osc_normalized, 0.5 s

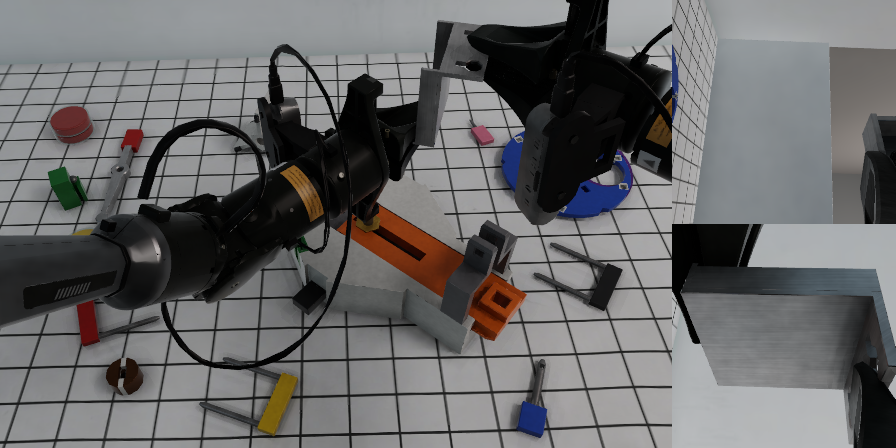R 408 -63 305, 70 71 -11, 8 8 99, 15. L 431 -23 227, 68 -73 -1, 2 1 100, 3. Camera 17 48 581, 64 1 -77, -1 -100 -2

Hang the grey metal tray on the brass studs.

[-0.076, -0.044, -0.022, 0.301, 0.359, 0.082, 0.70, 0.024, 0.197, 0.381, 0.310, -0.480, -0.030, 1.00]
